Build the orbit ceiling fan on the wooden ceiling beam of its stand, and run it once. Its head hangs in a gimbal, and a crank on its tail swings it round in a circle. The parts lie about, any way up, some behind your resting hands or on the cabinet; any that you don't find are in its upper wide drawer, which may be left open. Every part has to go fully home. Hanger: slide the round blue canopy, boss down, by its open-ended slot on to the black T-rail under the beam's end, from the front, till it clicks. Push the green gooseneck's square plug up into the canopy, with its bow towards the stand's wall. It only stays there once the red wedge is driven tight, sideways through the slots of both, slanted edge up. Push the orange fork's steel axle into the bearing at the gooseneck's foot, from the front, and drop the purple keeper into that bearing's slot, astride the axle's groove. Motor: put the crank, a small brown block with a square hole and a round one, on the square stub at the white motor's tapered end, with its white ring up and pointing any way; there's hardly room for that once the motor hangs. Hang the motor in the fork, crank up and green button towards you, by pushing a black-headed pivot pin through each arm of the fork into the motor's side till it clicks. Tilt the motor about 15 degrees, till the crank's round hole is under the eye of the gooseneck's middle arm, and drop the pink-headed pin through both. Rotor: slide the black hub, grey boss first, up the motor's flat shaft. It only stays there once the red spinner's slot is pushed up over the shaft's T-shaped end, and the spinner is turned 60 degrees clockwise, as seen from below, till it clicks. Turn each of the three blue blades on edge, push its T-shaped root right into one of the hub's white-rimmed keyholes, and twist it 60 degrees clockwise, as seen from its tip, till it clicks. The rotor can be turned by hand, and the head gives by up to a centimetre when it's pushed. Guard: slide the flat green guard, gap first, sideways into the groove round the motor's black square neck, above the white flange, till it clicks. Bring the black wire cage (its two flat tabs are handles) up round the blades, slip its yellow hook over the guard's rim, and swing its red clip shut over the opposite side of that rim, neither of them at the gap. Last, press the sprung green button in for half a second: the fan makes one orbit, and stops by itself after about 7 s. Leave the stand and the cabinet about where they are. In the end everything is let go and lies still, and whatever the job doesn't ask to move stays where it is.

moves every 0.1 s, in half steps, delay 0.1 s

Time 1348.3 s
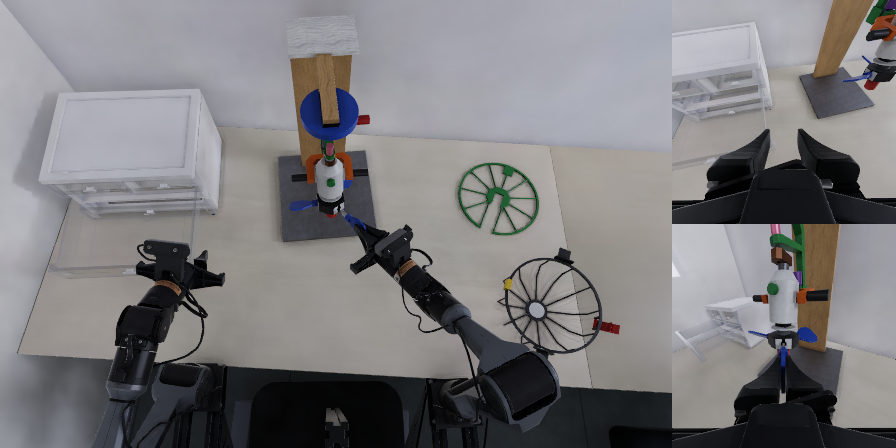C568 R514717337438519576578514561004 L429706318505567574599505489035

L488480507507492492500
L490482507507492492500
L490480505508494494500
L492482504508494496500
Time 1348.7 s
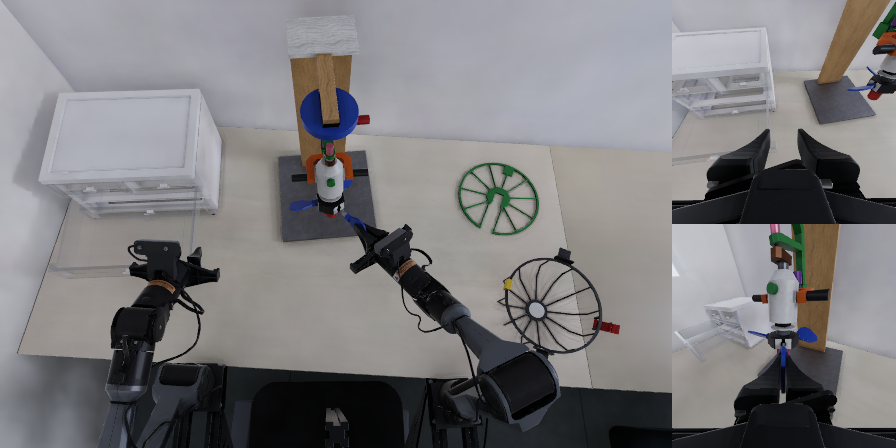C568 R514717338438519576578514560004 L426704318503565576600501495035

L496484504508498496500
L500490504506500498500
L500492504
L502492502
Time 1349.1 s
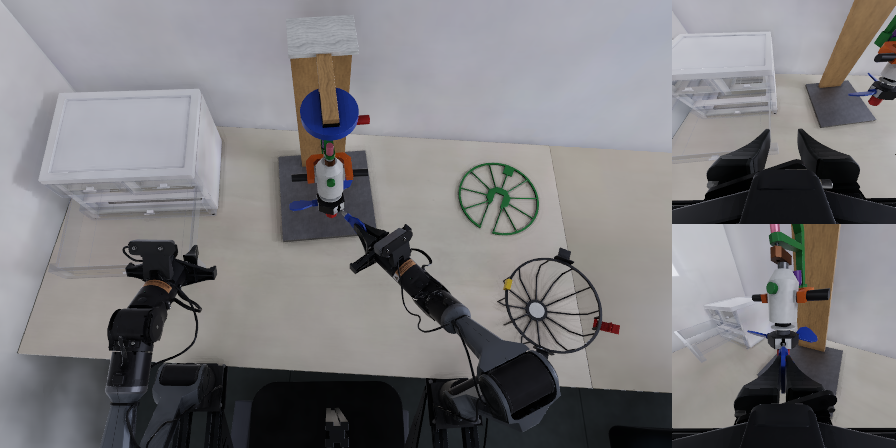C568 R514717338438519576578514560004 L425703319503564577600499497035

L502492502
L504494502
L504494502
L504494502
L502494502
L502494502
L502494502
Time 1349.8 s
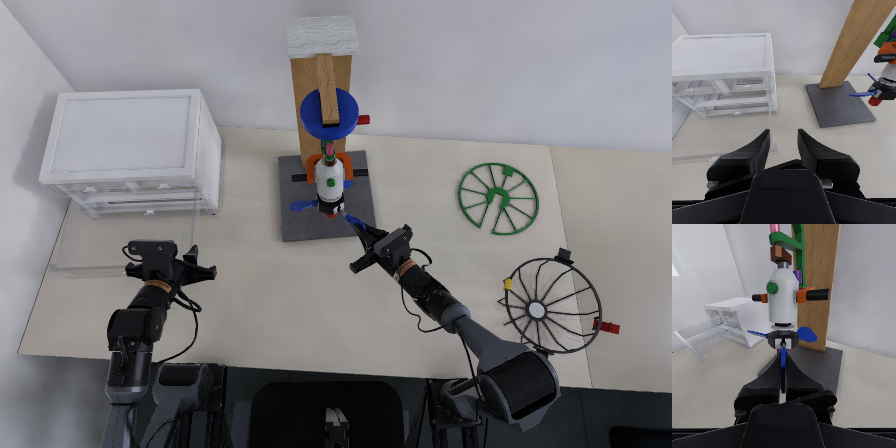C568 R514717338438519576578514560004 L425703319503563577600500497035

L502496502
L502496502
L502496502
L504496502
R498498504 L504496502
R497498510500500498498 L502496500
R499498508
R498500504
hold
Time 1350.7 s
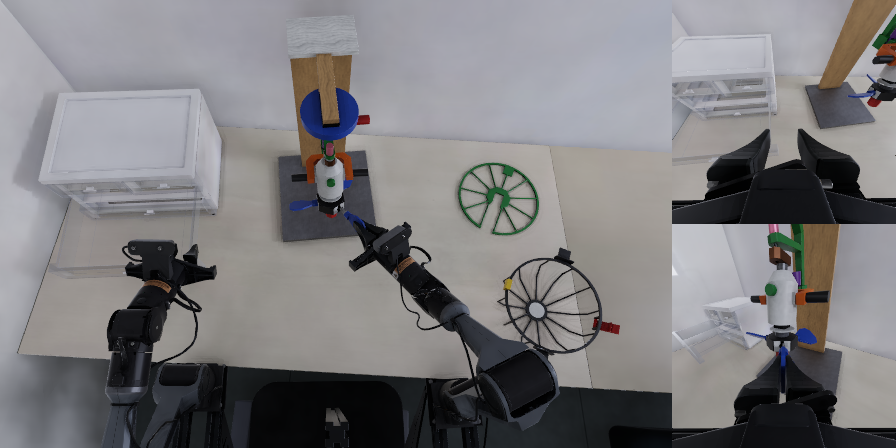C568 R514717339438520576579513560004 L425702319503563578600499497035

hold
R496502496
R494502494
R494502494
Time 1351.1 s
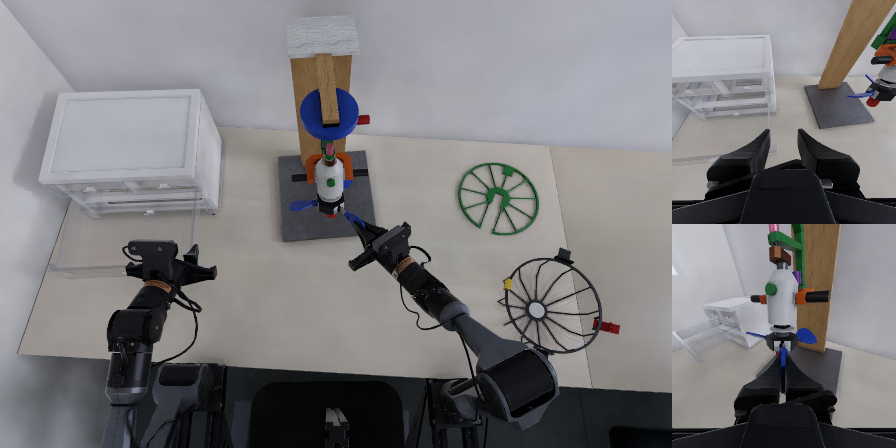C568 R513717339438520576579513561004 L425702319504563578600499496035

R498502496
hold
hold
hold
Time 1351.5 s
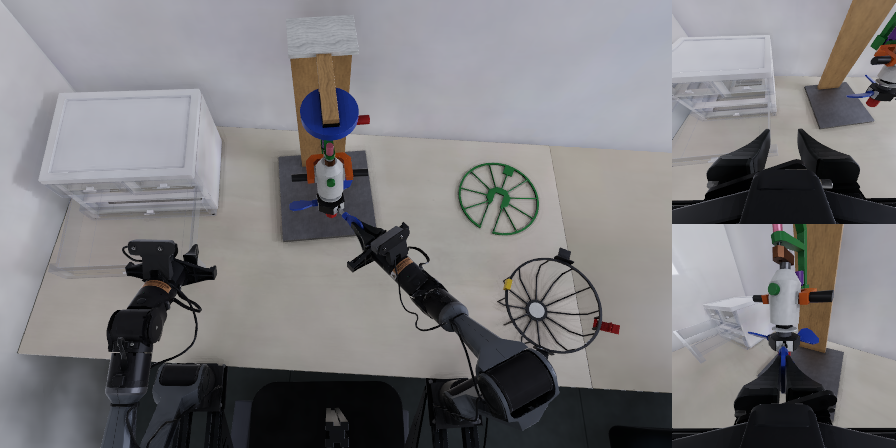C568 R513717338438520576579513560004 L425702319503563578600499496035

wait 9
R504500502
R506500504
R504500502
R504500502
R504500502
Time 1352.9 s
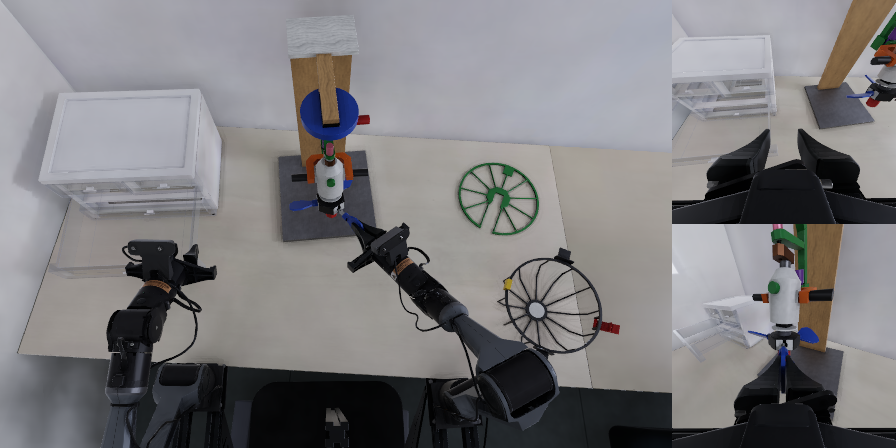C568 R513717338438520576579513561004 L425702319503563578600499496035

R504500502
R504498504
R504498504
R504498504
R502498502
R502498502
R502498502
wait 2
R502498502
R504496504
R504494504
R502494504
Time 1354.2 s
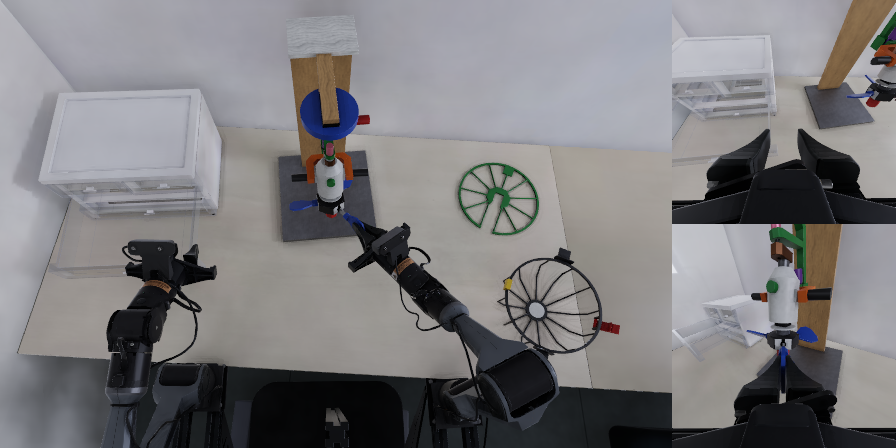C568 R513718338438521576579513560004 L425702319504563578600499496035

R500494502
R498494502
R498494502
R498494502
R498494502
R498494502
R498494502
R498494502
R498494502
R498494502
R498494502
R498494502
R500496502
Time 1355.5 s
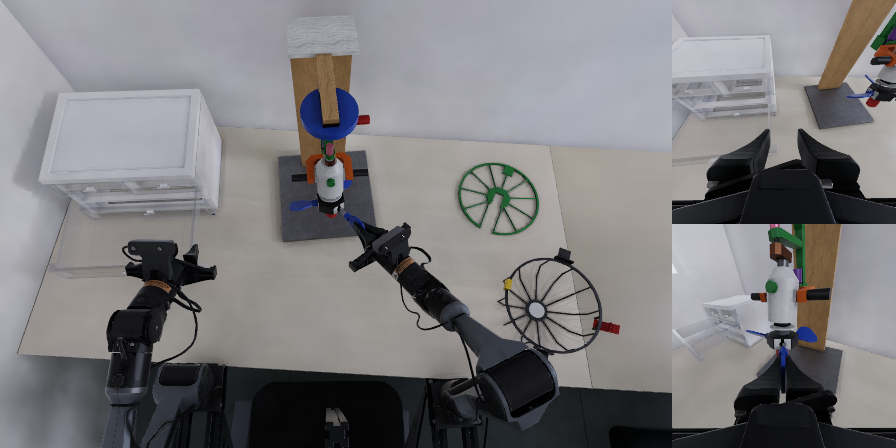C568 R513717339438521576579513560004 L425702319504563578600499496035

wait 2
R494500504
R488500507
R487504509
R487508511502498498498
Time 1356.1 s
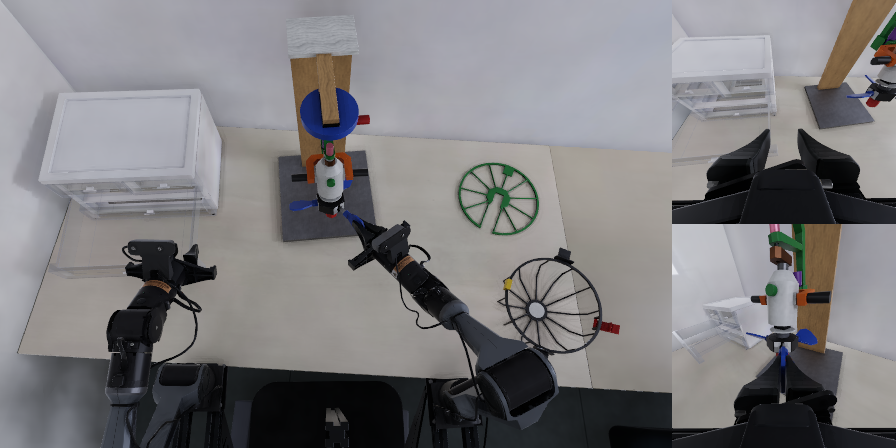C568 R513717340438520576579513560004 L425702319504563578600499496035

R487510511504498498498
R485508513508498498498
R485506513506500502498
R485504513502500508498
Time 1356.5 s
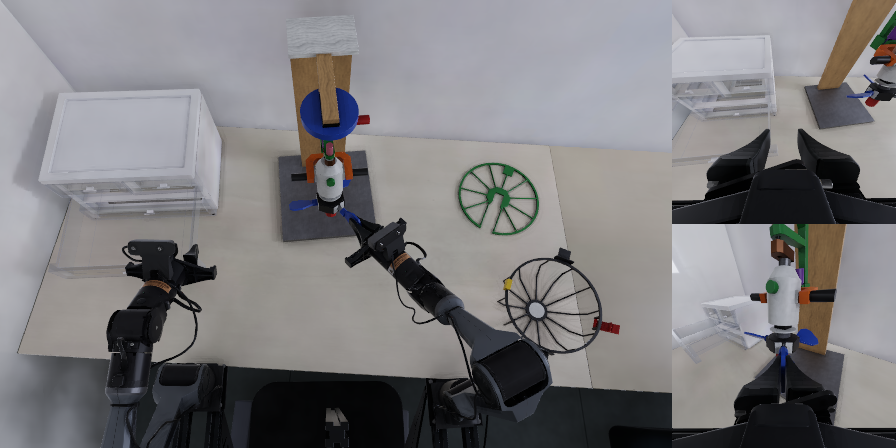C568 R511718342438518576578511561004 L425702319504563578600499496035

R487506513497502512498
R487506513495502514498
R490504507495502510498
R492502504496502506498
